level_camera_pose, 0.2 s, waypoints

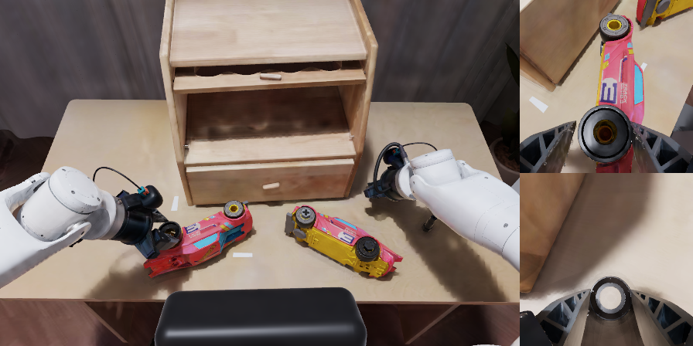R 302 841 555, -19 85 48, 93 0 36, 37. L -181 725 373, 44 85 28, 53 1 -85, 47. Camera 853, 1 81 58, 100 -1 0
R576710389481585548593500536037 L455681343544585528553501415047

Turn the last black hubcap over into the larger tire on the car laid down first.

R576710389481585548593500536000 L455682343544585528553500415001
